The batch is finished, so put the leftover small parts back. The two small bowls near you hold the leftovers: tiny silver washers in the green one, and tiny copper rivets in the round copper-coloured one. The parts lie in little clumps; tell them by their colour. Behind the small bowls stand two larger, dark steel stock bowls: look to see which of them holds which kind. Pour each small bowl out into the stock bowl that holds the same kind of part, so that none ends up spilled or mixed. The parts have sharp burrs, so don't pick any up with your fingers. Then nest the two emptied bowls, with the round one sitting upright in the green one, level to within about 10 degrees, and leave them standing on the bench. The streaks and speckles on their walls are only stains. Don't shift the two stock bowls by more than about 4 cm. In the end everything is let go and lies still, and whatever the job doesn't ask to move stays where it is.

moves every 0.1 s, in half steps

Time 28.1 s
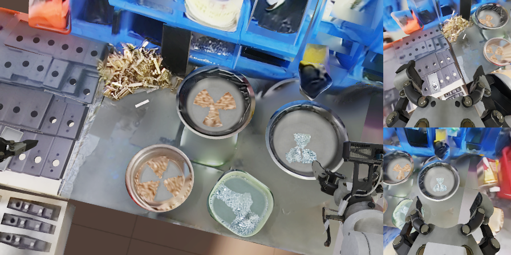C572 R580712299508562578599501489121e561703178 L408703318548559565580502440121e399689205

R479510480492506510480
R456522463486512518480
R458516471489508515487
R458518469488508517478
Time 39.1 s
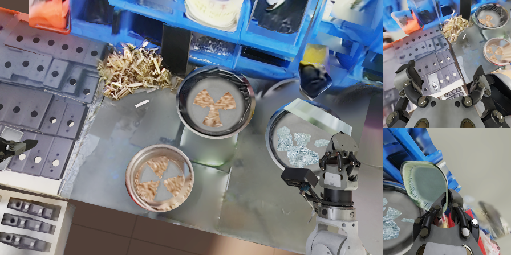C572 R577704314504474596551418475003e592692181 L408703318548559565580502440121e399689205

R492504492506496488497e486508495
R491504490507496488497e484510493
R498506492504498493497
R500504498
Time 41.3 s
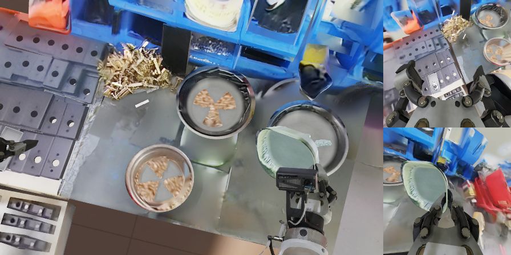C572 R563704294529532590591463484003e578697167 L408703318548559565580502440121e399689205

R473510471483510533497e453514493
R470514470481510533497e450514495
R472514470481512533497
R470516470483512533497
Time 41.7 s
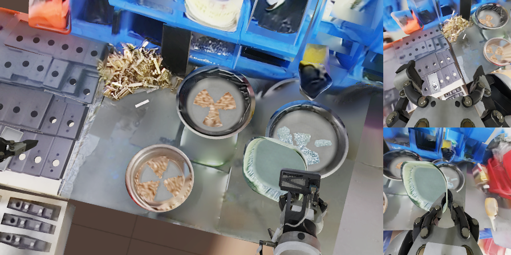C572 R557708288526551582596482480003e569699166 L408703318548559565580502440121e399689205

R470518470483512533497
R470524468481510531497
R470524468483510531497
R470530468483512531497
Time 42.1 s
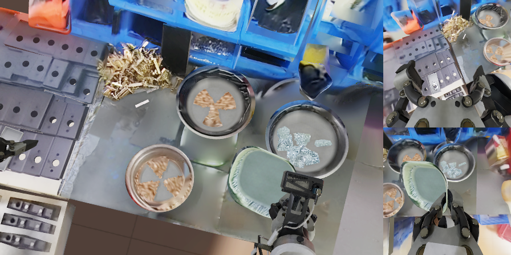C572 R552713282519566572596501473003e561701166 L408703318548559565580502440121e399689205

R468538468481512531497
R470546470481510533497
R473554471481510531497e451496485
R480564474480512529497e452496487
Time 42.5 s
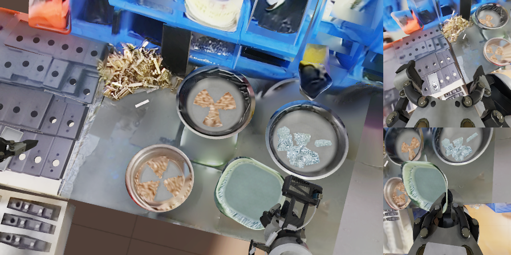C572 R546723276508579561592518465003e554701164 L408703318548559565580502440121e399689205

R478570476479512534497
R490572482481512531497
R495570487482512527497
R498546492488508517497
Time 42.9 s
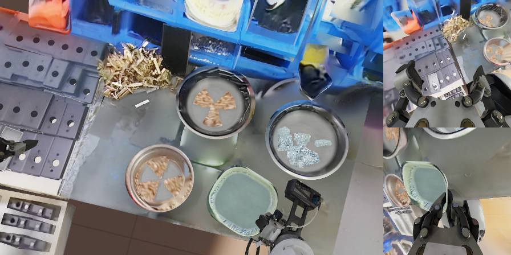C572 R543737273495586550584531455003e548700164 L408703318548559565580502440121e399689205

R497538495489506515497
R495538497490506517497
R497538497489506515497
R499528496492504510497
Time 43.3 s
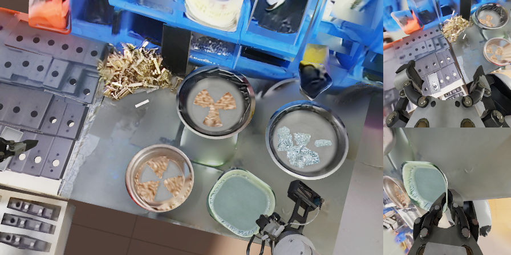C572 R543744272488589545578536449003e546701166 L408703318548559565580502440121e399689205

R498522499497502505497e515502501
R498520500e518500496
R501518498
R500516498
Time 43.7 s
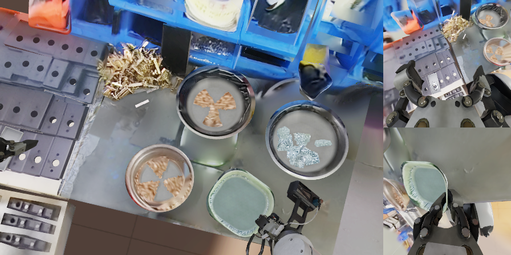C572 R542748272487589544577537448003e548701166 L408703318548559565580502440121e399689205

R500516498
R499516496
R499514496
R498510499e512500499
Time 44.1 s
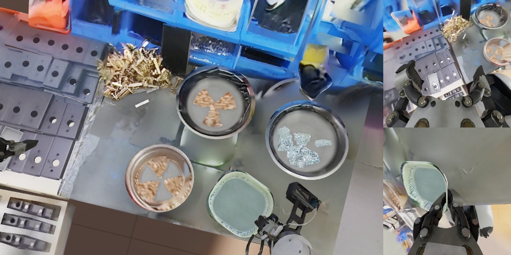C572 R543750272487589544577537448003e548701165 L408703318548559565580502440121e399689205

R498504499e512500499
hold
hold
hold
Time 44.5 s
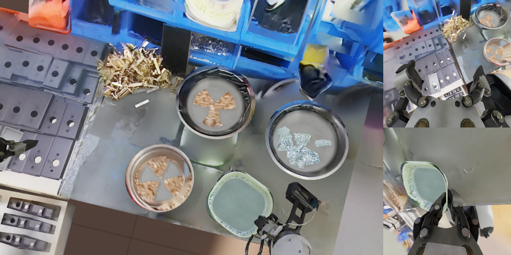C572 R542750272487589544577537448003e549701165 L408703318548559565580502440121e398689205

R500502498500498502527 L528514498488504501483
R500502498500498502527 L554526495477508499483
R502502500500500500520 L554520495482510500490e453470509
R509472494500500500505 L551520496482508500481e447464512
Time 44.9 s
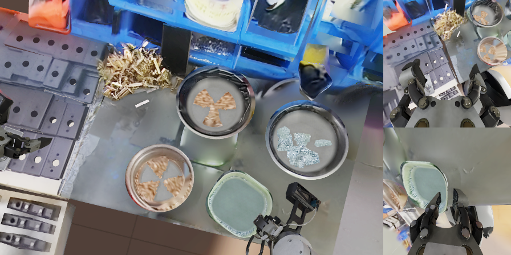C572 R543750271486589544577538449029e550701165 L417707318550566556578494438102e393686207

R514444491 L555530491476510502483
R517438494 L552528492480510501490
R524440490e537500502 L551524496480510501481
R534438486e545498500 L556528495477510499482e461468544
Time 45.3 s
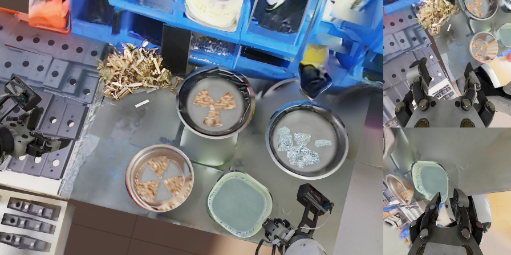C572 R546738269485589544577538448029e555701164 L428712317553574541574483435077e388682214

R535446490 L553522498482508500489e458462541
R538448489 L548530493478508503481
R543446484 L556530493476510502483
R542452486 L551526496480510501490e484476555
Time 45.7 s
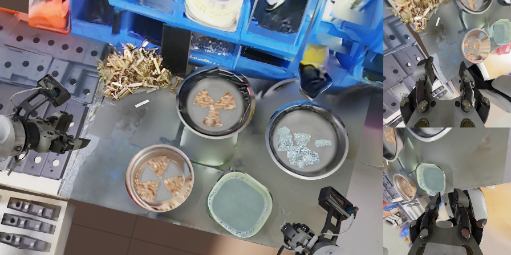C572 R553728265485589544577538448029e563699164 L438718315555579526570473434056e384678223

R545456483e611472492 L551526498479508499481e485472557
R553454479e620460488 L551532496478508501482
R556458483501498494500 L549528497480508501490
R533478490 L553528498479508499492e512492559
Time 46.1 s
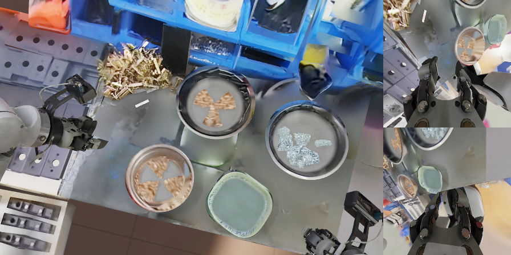C572 R562720262486589544577538449029e581694162 L449724314556582510567462436037e384675234

R509494496e534482498 L553530498479508499493e512486561
Re535482500 L540528497482508502495
L524514498490506500500
L523512501491504498500
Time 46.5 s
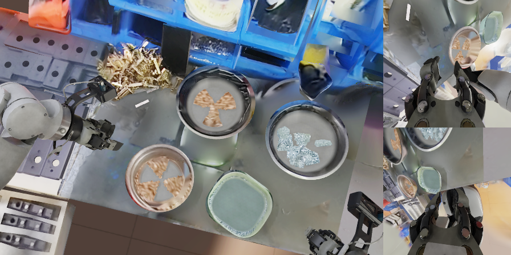C572 R563720262486589544577538449029e585691161 L456729313556583498564455437031e387674243

L520516499490504500500e504482534
Re523488503 L524516498490504500500e498476535
Re529484501 L512514499492502502500
L512510499494502499500
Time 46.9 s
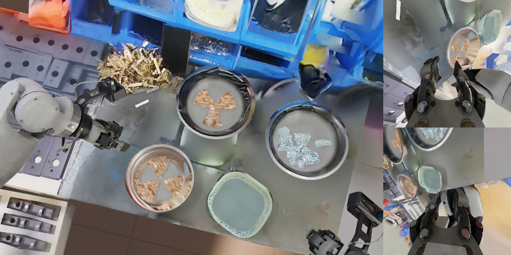C572 R563719262486589544577538449029e587690161 L459732313556582492562451439031e388672248

L512508499494502499500
L512506499e499482521
L512506499496502499500e495478522
Re523488503 L504510499495502503500
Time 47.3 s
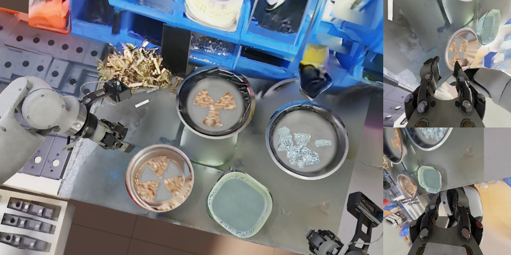C572 R562719262486588544577538449029e588689161 L462734313556582488562449440031e389671251

Re523486503 L506508501494502501500
L506504499
Le495490505
Le495490503
